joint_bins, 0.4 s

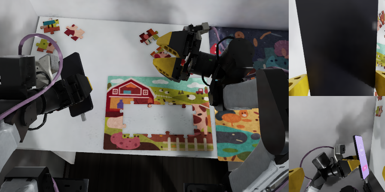R joints 6 105 33 75 -72 91, 330 -40 182, 22 98 2, 4 1 -100, 94. L joints 3 56 28 -27 24 -26, 248 172 107, 54 -39 -74, 17 -81 55, 74. Camera -17 10 730, 39 -3 -92, 4 -100 5

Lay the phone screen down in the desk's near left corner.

128 130 128 134 127 131 255 125 152 141 104 91 165 167
